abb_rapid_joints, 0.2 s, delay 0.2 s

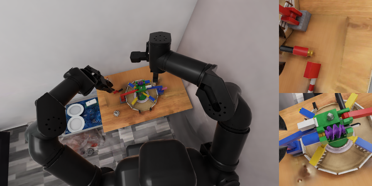R joints 40 -177 -43 -76 -76 54 79, 462 -78 213, -23 -2 -97, 94 -24 -22, 24. L joints -136 28 -158 -88 -89 -17 52, 496 199 84, -6 -43 -90, 94 27 -19, 35. Camera 163 52 908, 31 -4 -95, -15 -99 -1
T_ROB_R: MoveAbsJ [40.3,-176.8,-43.2,-75.9,-75.6,53.7,79.0], vmax, fine, tool0;
T_ROB_R: g_MoveTo 24.4;
T_ROB_L: MoveAbsJ [-135.5,28.3,-157.7,-87.5,-89.4,-17.5,52.1], vmax, fine, tool0;
T_ROB_L: g_MoveTo 35.3;

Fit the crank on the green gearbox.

T_ROB_R: g_MoveTo 24.0;
T_ROB_L: MoveAbsJ [-134.2,27.4,-158.0,-85.7,-93.0,-14.6,54.8], vmax, fine, tool0;
T_ROB_L: g_MoveTo 36.0;
